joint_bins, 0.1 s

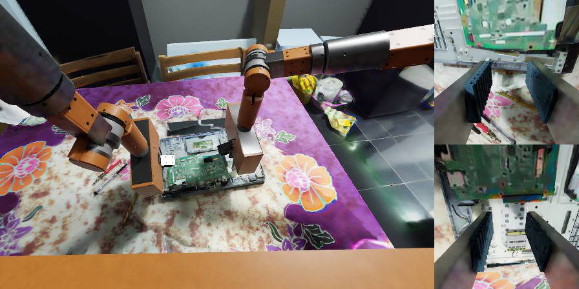R joints 10 89 -15 -86 96 72 -16, 403 -58 52, 9 7 -99, 98 17 10, 32. L joints -64 111 61 -134 -111 5 -23, 365 155 56, 25 0 -97, -95 -17 -25, 32. Torso joints 0. Base. Head 0 52. Camera 57 1 552, 63 -1 -77, -2 -100 0

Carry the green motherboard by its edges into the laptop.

130 127 129 128 130 129 127 213 129 122 123 128 128 136 130 213 128 128 128 128 128 128
